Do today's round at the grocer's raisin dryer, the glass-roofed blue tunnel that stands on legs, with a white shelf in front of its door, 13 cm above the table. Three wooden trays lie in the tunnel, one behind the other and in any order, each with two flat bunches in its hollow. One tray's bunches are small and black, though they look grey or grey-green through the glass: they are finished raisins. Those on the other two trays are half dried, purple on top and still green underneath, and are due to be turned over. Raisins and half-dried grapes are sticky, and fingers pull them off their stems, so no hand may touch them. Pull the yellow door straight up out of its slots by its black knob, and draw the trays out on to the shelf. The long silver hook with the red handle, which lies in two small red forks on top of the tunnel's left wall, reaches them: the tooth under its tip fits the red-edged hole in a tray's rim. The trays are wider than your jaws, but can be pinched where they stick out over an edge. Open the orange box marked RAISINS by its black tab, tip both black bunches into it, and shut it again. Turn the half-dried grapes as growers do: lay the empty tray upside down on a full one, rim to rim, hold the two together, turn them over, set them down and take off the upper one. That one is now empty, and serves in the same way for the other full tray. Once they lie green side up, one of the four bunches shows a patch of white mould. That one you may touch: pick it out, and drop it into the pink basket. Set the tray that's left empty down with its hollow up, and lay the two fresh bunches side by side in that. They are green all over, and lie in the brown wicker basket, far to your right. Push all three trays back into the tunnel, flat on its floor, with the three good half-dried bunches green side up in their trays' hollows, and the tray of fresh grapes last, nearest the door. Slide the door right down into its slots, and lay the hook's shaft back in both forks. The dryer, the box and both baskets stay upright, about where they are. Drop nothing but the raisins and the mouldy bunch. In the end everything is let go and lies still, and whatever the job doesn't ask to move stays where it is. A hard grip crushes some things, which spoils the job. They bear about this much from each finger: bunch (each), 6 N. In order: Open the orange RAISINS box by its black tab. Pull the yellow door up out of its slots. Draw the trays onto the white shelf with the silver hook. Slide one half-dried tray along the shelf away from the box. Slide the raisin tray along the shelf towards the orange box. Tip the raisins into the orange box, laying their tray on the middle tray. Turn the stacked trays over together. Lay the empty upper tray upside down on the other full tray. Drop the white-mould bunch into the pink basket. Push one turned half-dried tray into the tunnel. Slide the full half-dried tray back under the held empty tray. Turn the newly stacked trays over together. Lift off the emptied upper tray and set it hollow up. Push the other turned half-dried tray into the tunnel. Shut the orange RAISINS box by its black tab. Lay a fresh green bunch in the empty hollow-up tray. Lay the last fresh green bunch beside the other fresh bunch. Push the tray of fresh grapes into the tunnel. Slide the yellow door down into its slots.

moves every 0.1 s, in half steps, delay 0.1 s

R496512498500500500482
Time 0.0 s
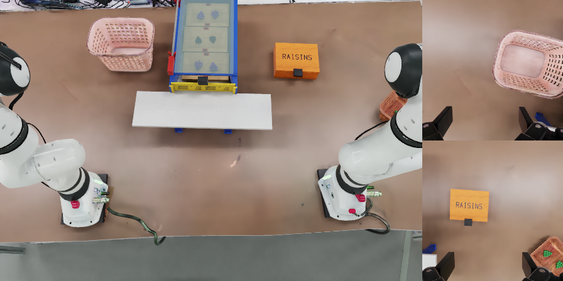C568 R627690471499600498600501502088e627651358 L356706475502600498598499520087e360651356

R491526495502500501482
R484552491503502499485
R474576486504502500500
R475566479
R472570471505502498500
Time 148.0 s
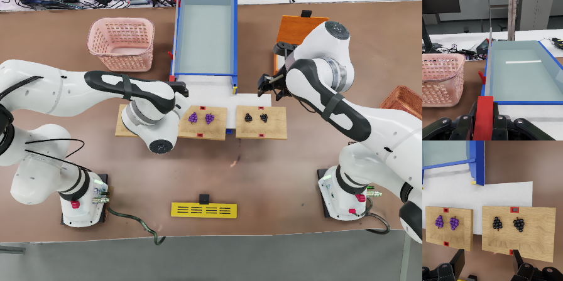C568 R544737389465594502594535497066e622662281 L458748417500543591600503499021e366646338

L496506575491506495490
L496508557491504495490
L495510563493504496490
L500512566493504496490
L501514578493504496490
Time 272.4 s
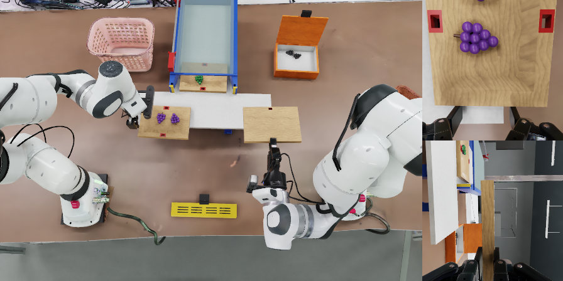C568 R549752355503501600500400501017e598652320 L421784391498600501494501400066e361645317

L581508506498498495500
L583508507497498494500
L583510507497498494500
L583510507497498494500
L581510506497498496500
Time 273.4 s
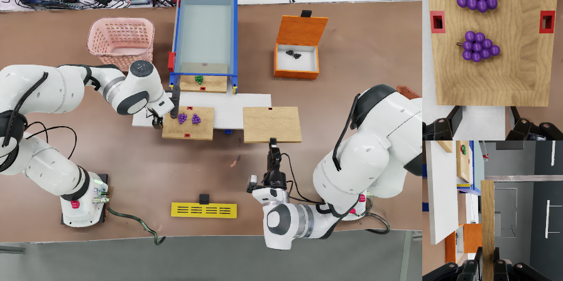C568 R549752355503501600500400501017e598652320 L445784390499600501495501400066e372645329

L573510508
L562508507
L553508506
R487502500 L536508506
R474504502 L522508505
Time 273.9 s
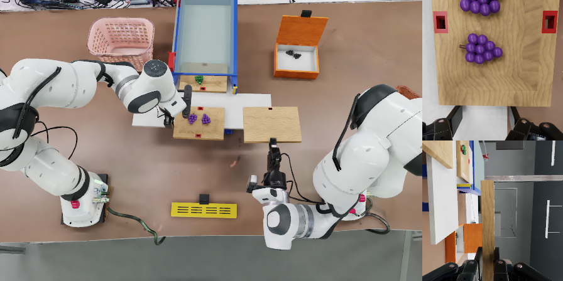C568 R549752355503501600500400501017e597652320 L456784391500600501495501400066e377646334

R446510503 L509498505
R419516506 L500490504
R399524509 L495476504
R390530510 L494464503
R391534509504502497490 L489454503
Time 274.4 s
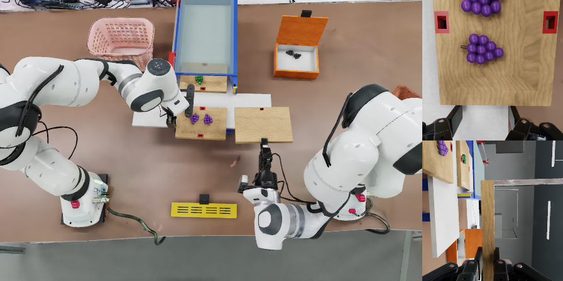C568 R539752355502502600501400502017e592654321 L457783391499600500495500400066e377646335

R391536509 L489438503
R390536506 L488428500
R389536503 L489420499
R417528502 L489438499
R418526501 L489442496496498495500
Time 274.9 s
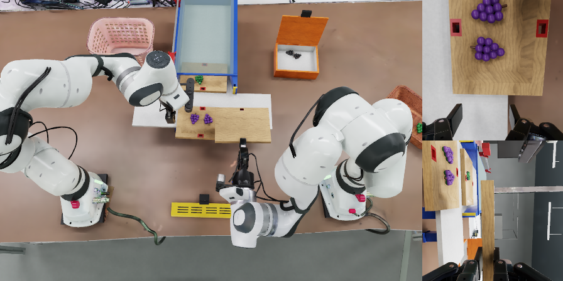C568 R521756357504502600501400502017e579662325 L457773392498600501496501400066e374646331

R413526500 L487444495496496495500
R400526500505498498490 L486440497494496494500
R419522499505498498490 L488452498496498495500
R417526498506498497490 L483460498495490493500
R411526497506498497490 L478470495493482492500
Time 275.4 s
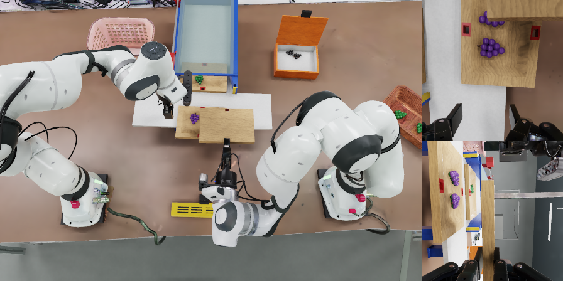C568 R508759358505502600501400502017e570669326 L456764392499600501500501400066e370645326

R399528497508496498490 L472474496491474491500
R392528498507498499490 L465474497490464490500
R391532500507498499490 L458472498490456490500
R407530499505498498490 L454470497488452489500
R424528497505498498490 L452468496489448487500
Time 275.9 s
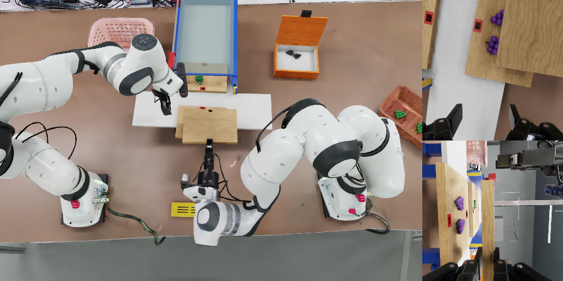C568 R492762358504502600501400502017e563677326 L453759392503600497518496402066e366645322

R450522496506498497490 L451466494491448488500
R467514493508498498490 L451466494491446488500
R480510491508496498490 L452468492491446488500
R484508491507496499490 L452468492492446486500
R486506492507494499490 L453468495490446485500
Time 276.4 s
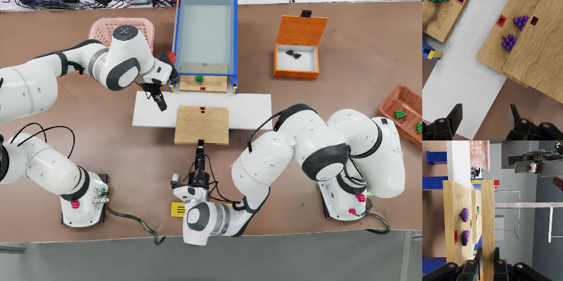C568 R485764359506502600500400502017e559683325 L447753393510599493548489413066e361646315

R487506495507494499490 L453468495490446485500
R490506497507496499490 L453468495490446485500
R494506499 L455468496492446486500
R496504500 L455470494492448486500
L455470494492448486500
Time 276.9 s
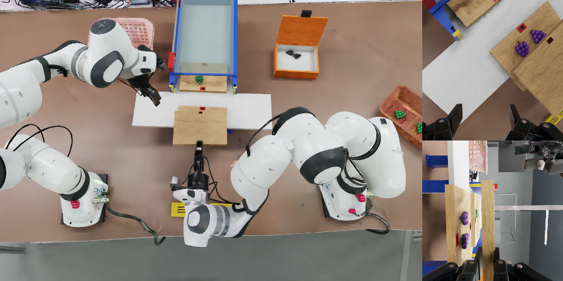C568 R484765358503499600500400499017e558685324 L440748394518598492573481434066e356648307

L455468494492446486500
L457468495492446486500
L457468495492446486500
L459470496492448486500
L468478496493460487500
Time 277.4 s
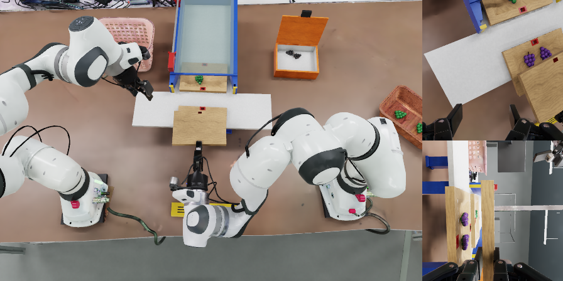C568 R483765358503498600500400498017e557685324 L434742394525597494589475461066e353651298

L471482495495466488500
L475484496495470488500
L478486495497470489500
L480486496497474489500
L480486496497474489500
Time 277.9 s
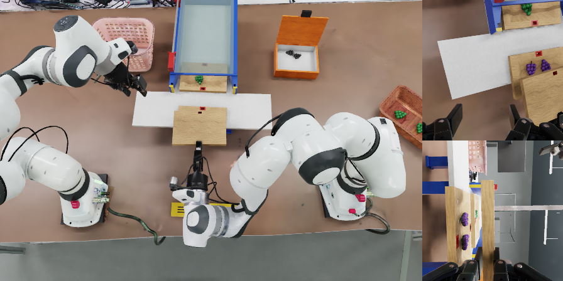C568 R483765358503498600500400498017e557685324 L429739394529596496594471481066e351654292

L479486497497474489500
L480486498497476489500
L485490499499482490500
L490494497499488493500
L493498496499494493500
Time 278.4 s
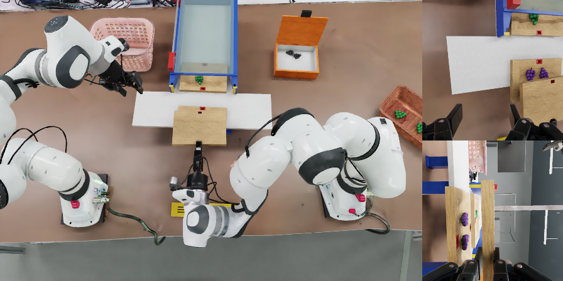C568 R483765358503498600500400498017e557685324 L427736394532595498595468493066e351656288

L495500497501496494500
L496500498501496494500
L496500498501496494500
L496500500501498494500
hold
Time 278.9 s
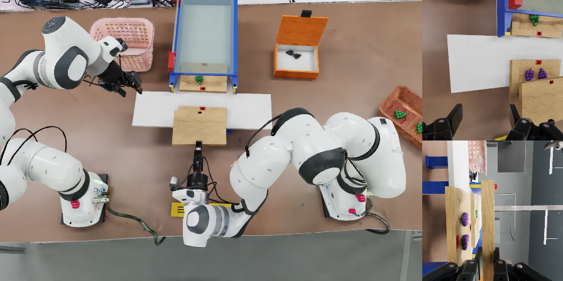C568 R483765358503498600500400498017e557685324 L426736393533594498594467496066e351657287

hold
hold
hold
L502500505
L503500504
